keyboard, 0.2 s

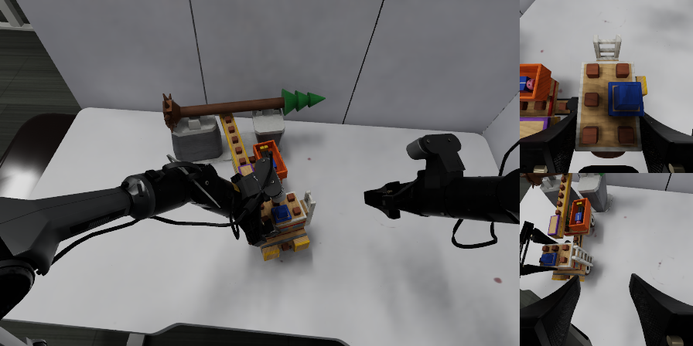R 214 474 288, -44 75 49, 89 30 34, 60. L 17 576 298, 54 82 17, 30 0 -95, 63. Camera 697, 0 82 57, 100 0 0

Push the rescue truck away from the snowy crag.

L> d2 s6 x41
